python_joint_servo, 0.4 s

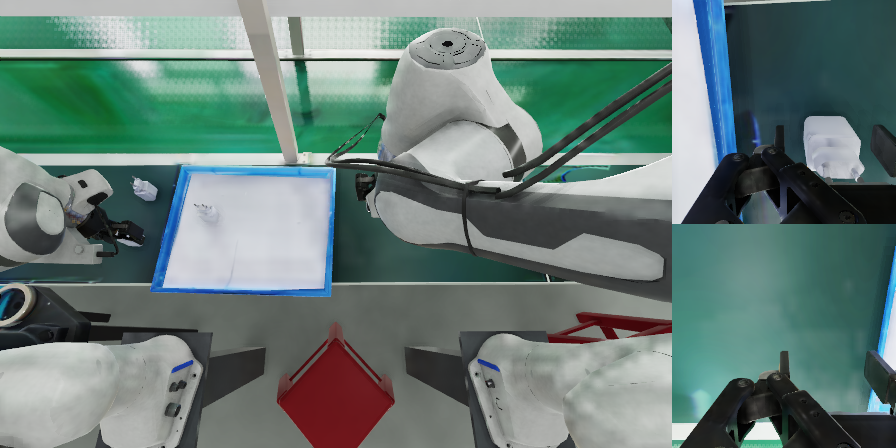R joints 19 -12 22 -148 5 136 37, 322 -105 180, -1 0 -100, 2 100 0, 61. L joints 9 -3 15 -170 2 166 23, 290 513 42, -2 0 -100, 4 100 0, 69. Camera 71 3 713, 36 -1 -93, 0 -100 0
right.servo_j([0.339, -0.214, 0.376, -2.587, 0.093, 2.371, 0.642])
right.gripper.move(0.061)
left.servo_j([0.156, -0.056, 0.263, -2.967, 0.031, 2.894, 0.404])
left.gripper.move(0.069)

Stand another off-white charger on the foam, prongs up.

right.gripper.move(0.060)
left.servo_j([0.139, -0.008, 0.264, -2.950, -0.058, 2.937, 0.460])
left.gripper.move(0.028)
